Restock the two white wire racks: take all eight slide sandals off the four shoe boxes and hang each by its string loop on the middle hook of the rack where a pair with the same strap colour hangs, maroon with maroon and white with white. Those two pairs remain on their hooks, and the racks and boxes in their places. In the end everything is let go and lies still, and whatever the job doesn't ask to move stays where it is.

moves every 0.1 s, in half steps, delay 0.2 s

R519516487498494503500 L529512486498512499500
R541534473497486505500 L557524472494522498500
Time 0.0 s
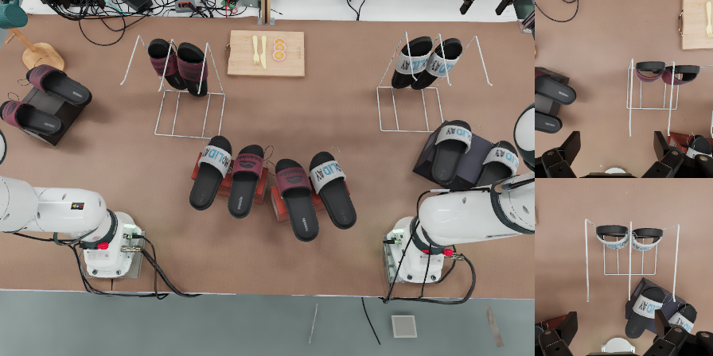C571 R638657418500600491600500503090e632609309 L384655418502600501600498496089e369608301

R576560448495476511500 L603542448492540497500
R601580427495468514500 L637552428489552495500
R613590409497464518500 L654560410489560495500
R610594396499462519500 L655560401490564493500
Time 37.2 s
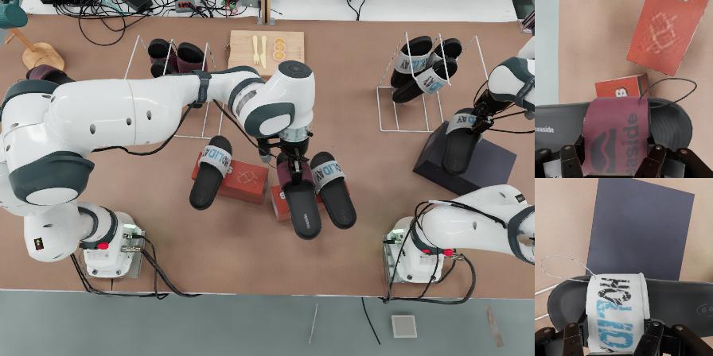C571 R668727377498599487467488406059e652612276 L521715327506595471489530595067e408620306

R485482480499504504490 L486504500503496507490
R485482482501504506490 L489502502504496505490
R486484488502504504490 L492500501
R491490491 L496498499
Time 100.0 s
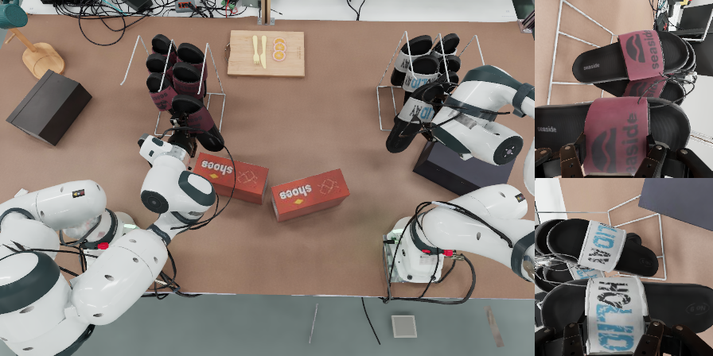C571 R626714384495570571488570430060e645618255 L440720375503548588483414548067e406641239

R516506502 L446472514514492512490
R513504499 L446472514514492512490e502526480
R510504500 L446474514513492509490
R507502500 L456478513510494507490
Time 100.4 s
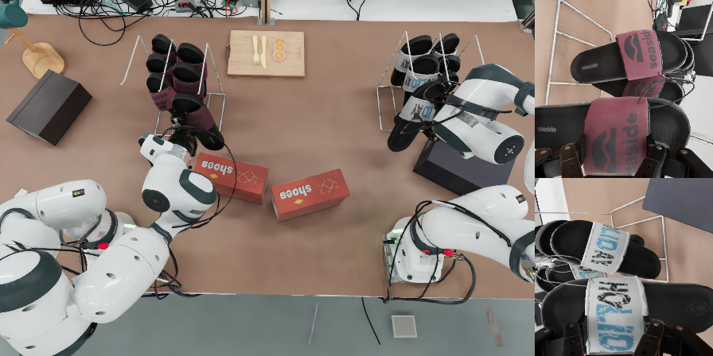C571 R627714385495570571489571430060e644617256 L440720375503548588483414547067e407641239

L470484508508496503490
L486490502506498502490
L498496496
L505500493
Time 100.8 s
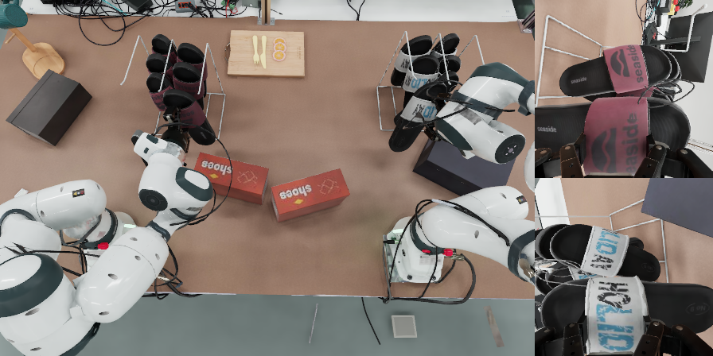C571 R628715385496570571488570430060e643617256 L433717377498544590486411543067e407643238

L506504495
L506506495
L502508497
L501508498
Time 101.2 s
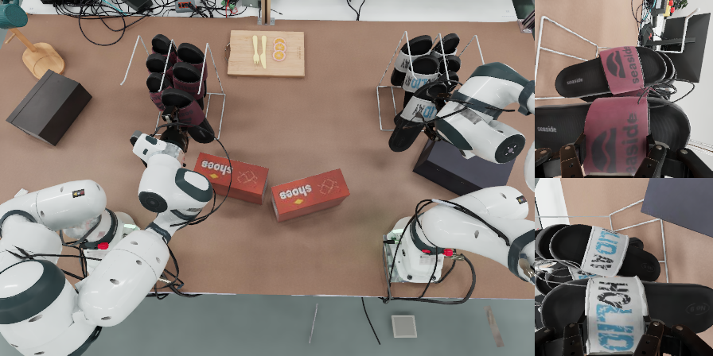C571 R628715385496570571488570430060e643617256 L433716377497542591486410541067e407645236

L501506498
L501506498
L501506498
L501506498
L500506500
L500506500
L500504500
L498504499
L498504499
R500502510503498500490 L496506509498500499490
R503504520507498497490 L493506520500502497490
R505506528510496497490 L495506528501504498490
R512510531511498495490 L495498535506504499490
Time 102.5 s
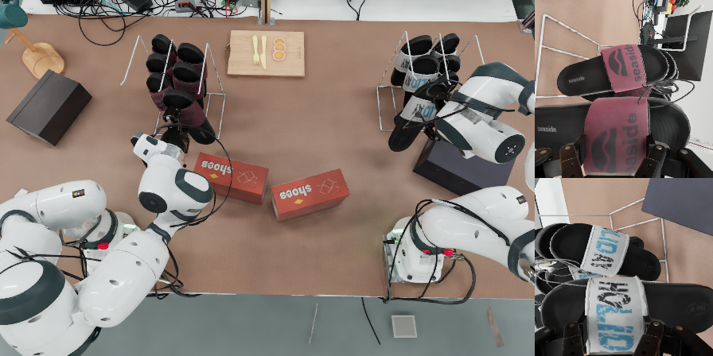C571 R628715385496570571488570430060e643617256 L433716377498542591486410541067e407645236

R516512519506500495490 L494488533507502500490
R516512509 L498480528512502501490
R512510501 L499476522512500501490
R507508497 L500478517512500501490
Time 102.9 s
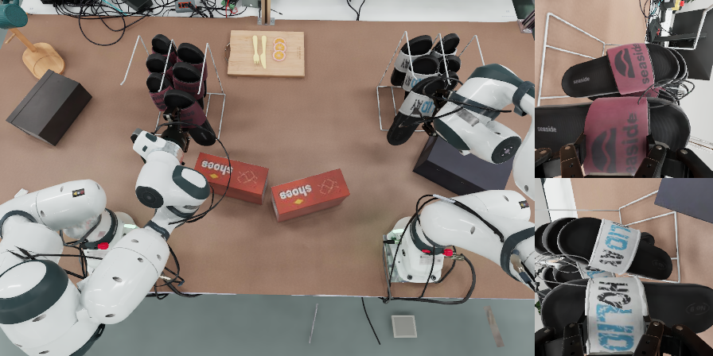C571 R628714390494566575490574434060e636616256 L433720379501545589486412545067e408646236

R507506497 L500480514509500501490
R507504497 L500482514509500501490
R508506513504498498490 L500484527510504500490
R508506527508496499490 L502488538510506500490
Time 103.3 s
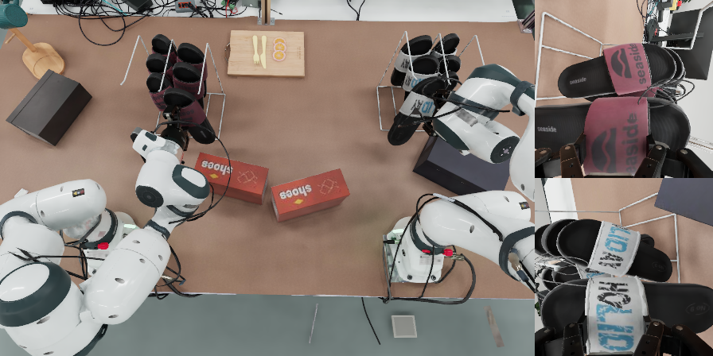C571 R628715390495566575490574434060e633616256 L433719380501544590486411544067e409648235

R508510540511494498490 L500494549512508501490
R512516545512494496490e430486536 L495498553513506499490
R514518554513492495490e433482553 L495502560513508499490
R513518561515492496490 L495504563514508498490
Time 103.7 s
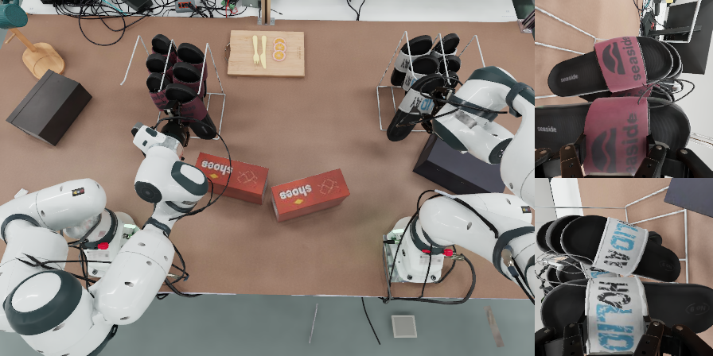C571 R628715393493563577491577437060e629616256 L434719384504542591488410542067e411653234

R515518552512494486490 L493504559515508503490
R516522540509496477490 L493504551515508510490
R515526523503498468490 L490510535512504521490
R517526514502500462490 L489514519509502529490
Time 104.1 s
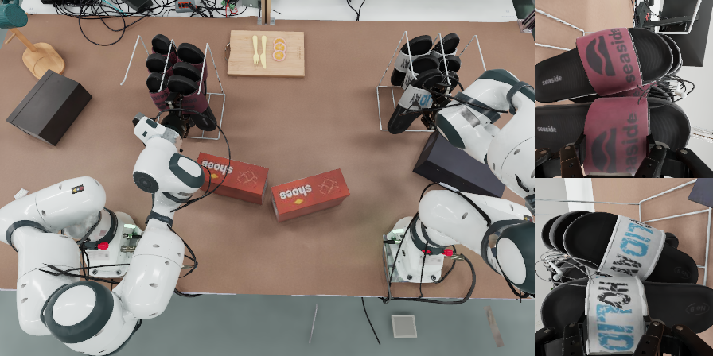C571 R629718400490557582497582443060e618614263 L433720392508539592491409540067e418668232

R519526508499500463490e408518533 L489520509505500531490
R521522508500502466490e407526527 L490522503504500530490
R521516505501502471490 L489520502503498527490
R512506504502500480490 L494514501502498521490
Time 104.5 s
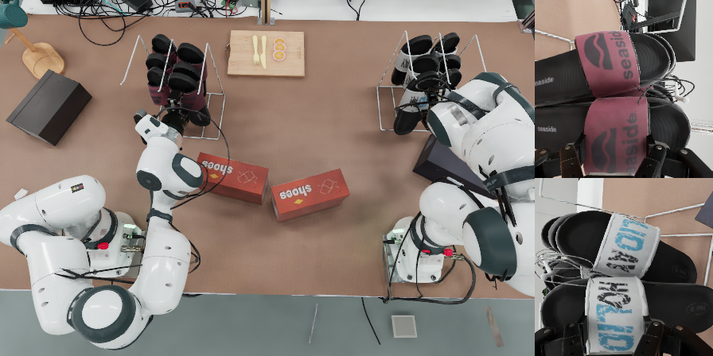C571 R632723401499557582512582444060e607615270 L431722397506535594504406535067e422681232

R508500499504500488490e451528490 L496512502502498518490
R503498495502500494490e458526483 L496510502502498518490
R502496494 L493512503503498520490
R500494493 L492512501502498521490
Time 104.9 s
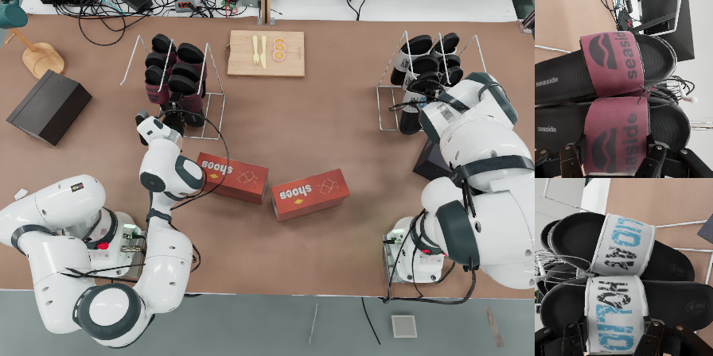C571 R634726403506557582521580443060e597617274 L429725397502535594515407534067e423683232

R501494491 L493510503502498518490
R501494491e470524476 L499504502501498513490
R501494491e472522478 L503502502501500508490
R502494494 L504502501e505496506
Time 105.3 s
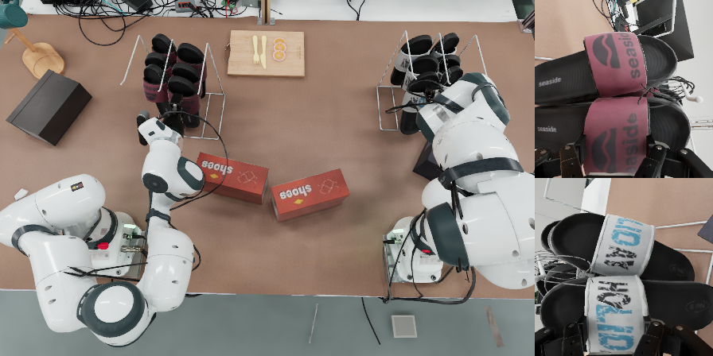C571 R634726403507557582521579443060e594619273 L427727397499534594522408534067e423683233

R502496494 L504502501
R502494501 L506500499
R501494506 L504500501
R500494507 L504500501
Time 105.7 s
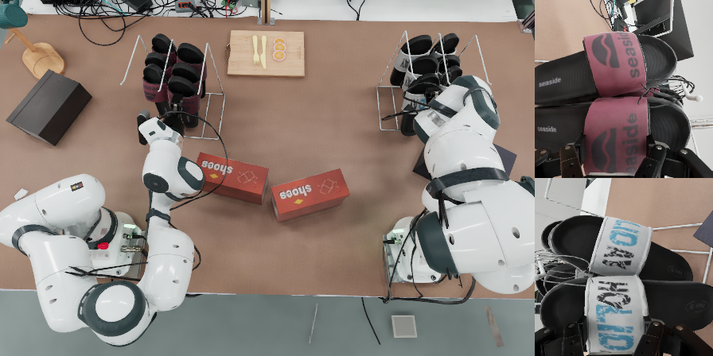C571 R634726401507557582523579443060e591622271 L427727397499534594524409533067e424684233

R500494507
R500494507
R500494507
R500494507
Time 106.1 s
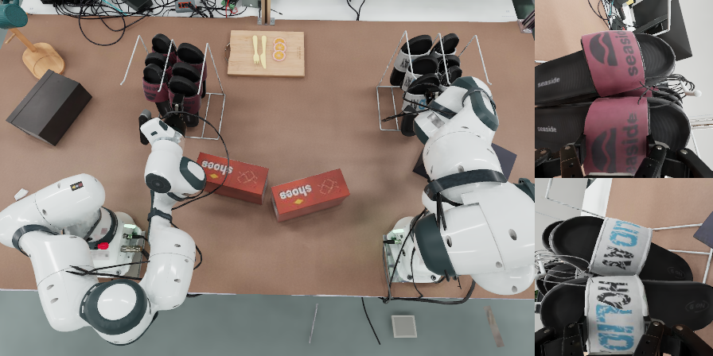C571 R634726401507556582523579444060e590622270 L428727398498533594525409533067e424684234

R501494506
R501496506
hold
hold
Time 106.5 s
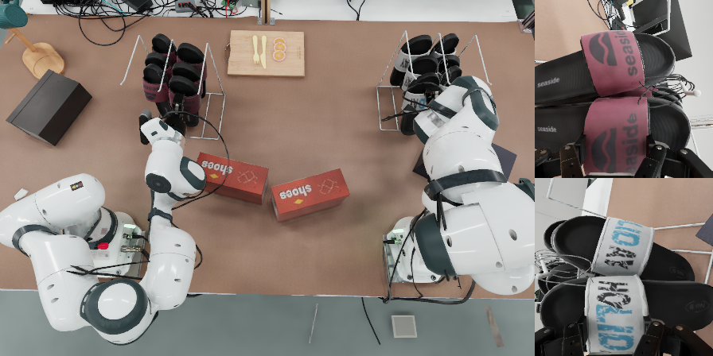C571 R634725402507556583523580444060e590622270 L428727398498533594525409533067e425684234

R503504500
R503504500
R501504498
R501504498
R501504498
R501504498
R501504498
R501504498
R501504498
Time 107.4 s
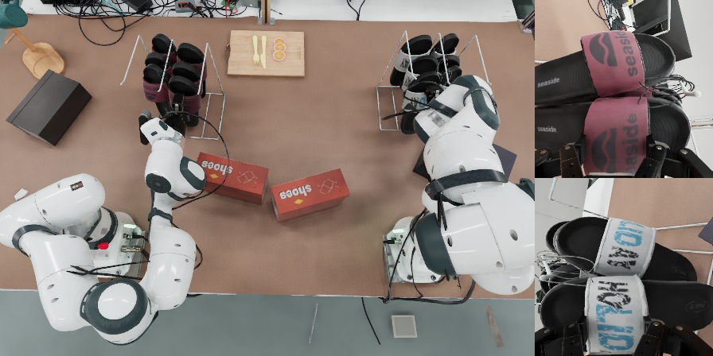C571 R634725402507556583522580444060e590622270 L428727398498533594525409533067e425684234

R501504498
R501504498500500500525 L500502497498500499518
R501504498500500500525 L500502497498500499518
R501504498500500500525 L500500497498500499518
R501504498500500500520 L500502497498500499513
R498504499500500500507 L502504497
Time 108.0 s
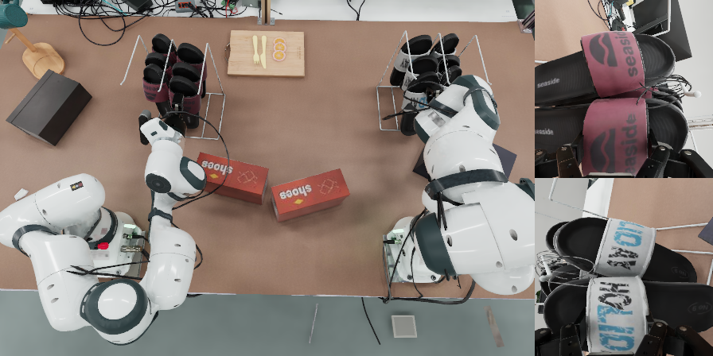C571 R634725402507556583522580444071e590622270 L427727398498533594525409532078e425684234

R497504498 L502504497
R497504498 L502504497
R497504498 L502504497
R497504498
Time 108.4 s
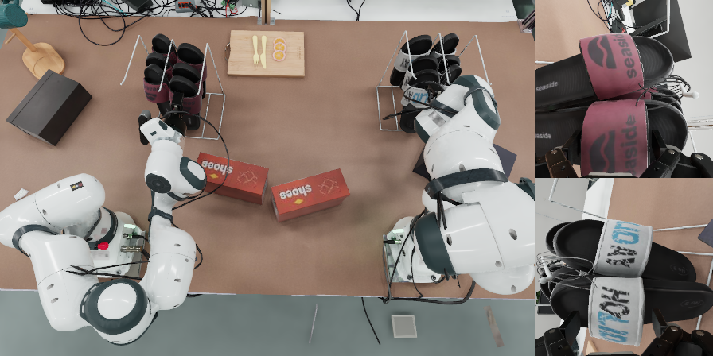C571 R635725402507556583522580444085e590622271 L427727398498533594525409532085e425683234

R497504498
R497504498
R497504498
R496498478 L497494476
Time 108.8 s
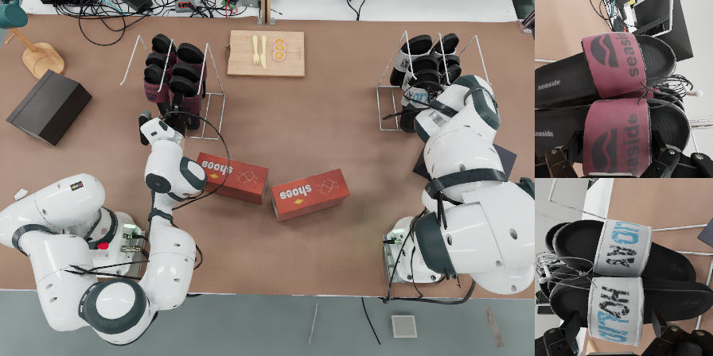C571 R635725402507556583522580444085e590622271 L428727397498534594524409533085e425682234

R497494456 L496490451
R494486439490502500500 L494488422497494500500
R495472431484506501500 L494490401493490500500
R492460435482506502500e602488418 L495498393487488501500
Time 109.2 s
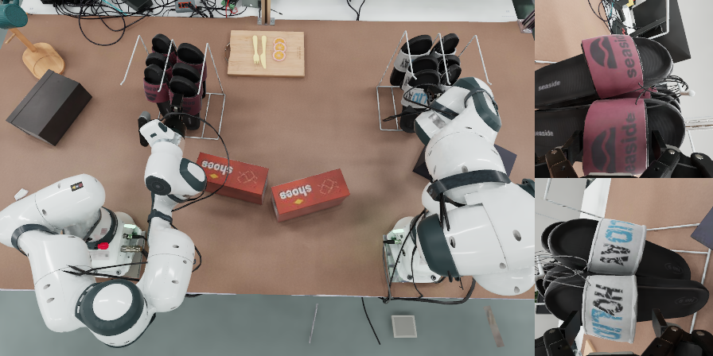C571 R635726399507557582522579443085e593621269 L427725395497532595524408532085e423679233

R489458443482506502500 L495506393482486502500
R491464450482506502500 L494508405480486501500
R494472457482506502500 L496506419480488501500
R494480467483506503500 L502500435486490500500
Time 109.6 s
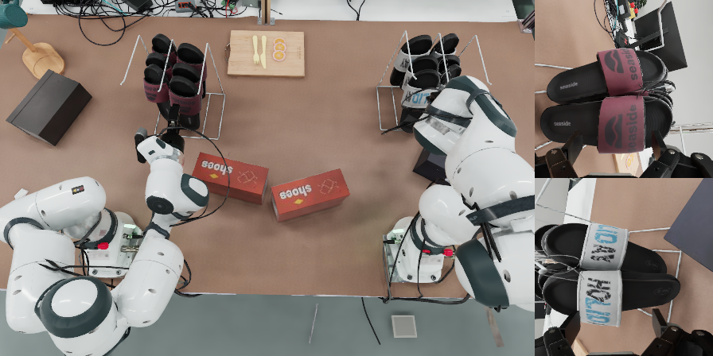C571 R634723390510566575519572434085e606619260 L426723380491533594522409534085e415661233

R497486480486504502500 L510496455491494499500
R496482488486504502500 L515494476
R500480490487504501500 L519490491
R500476490487504498500e552486524 L520488499e502520484
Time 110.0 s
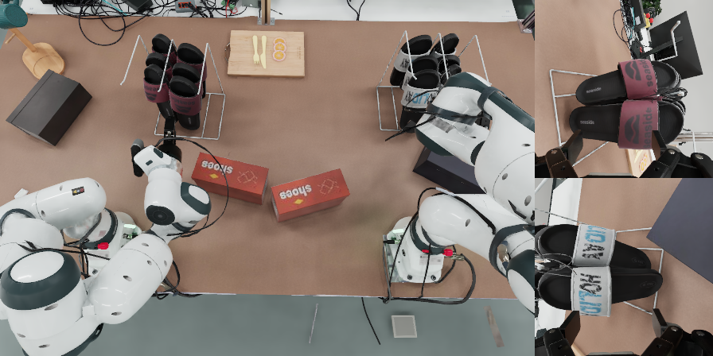C571 R633721383510571569517567428085e622616258 L424724371485540590520412543085e410644239

R497476493490504498500e537490521 L521484505506502499500e503528478
R497476493491504499500 L524484505507502497500
R496476492491504499500 L529482508510504497500
R494476491490504500500 L523484509510504497500
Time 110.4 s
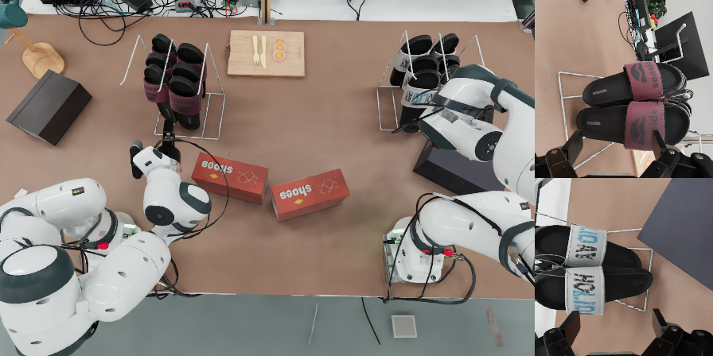C571 R633720379512577563515562423085e631614261 L423725369484544589520414546085e409642240

R493478493492504501500 L514486508510502500500
R494480501e510498507 L506490509509502501500
R497482505e499498504 L501492508507502500500
R500484507 L498496506
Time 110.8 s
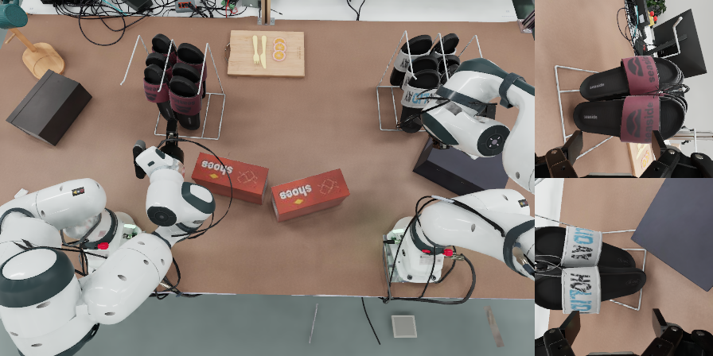C571 R633719377512580559514558419085e634613262 L426723369485542589519413545085e409643239

R506482509 L498498503
R506482509 L496500499
R506484509 L495504497
R504490505 L495506497
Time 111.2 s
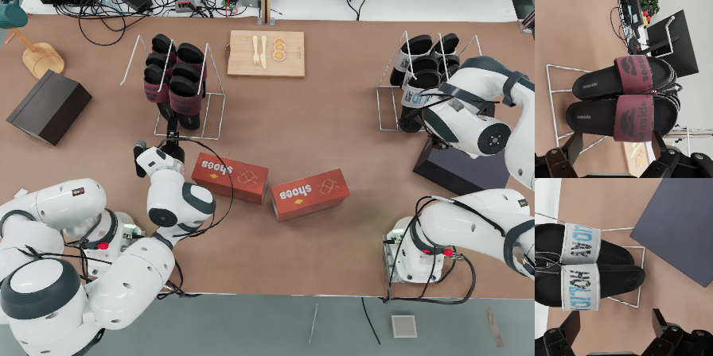C571 R632719377512580558514557419085e635613262 L427722370486539591520411541085e410647236

R503496502 L495506497
L495506497
L495506497
L495506497
